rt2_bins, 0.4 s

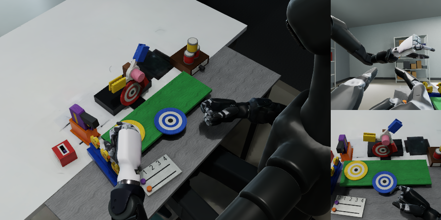R 298 12 191, -20 89 40, 97 23 -4, 28, tips 12 97 168, 13 143 186, -2 93 119, -22 96 123, -41 100 123. L 429 274 224, 88 -8 -47, 14 -90 42, 51, tips 29 97 167, 32 169 174, 30 105 106, 50 108 102, 68 113 99. Camera -67 579 1036, 43 -45 -78, -72 -70 0

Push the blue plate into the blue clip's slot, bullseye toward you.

0 132 125 119 128 185 117 160 128 128 128 128 128 128 128 128 128 128 128 128 128 128 128 128 128 128 128 128 128 107 128 128 128 128 128 128 128 128 128 128 128 128 128 128 128
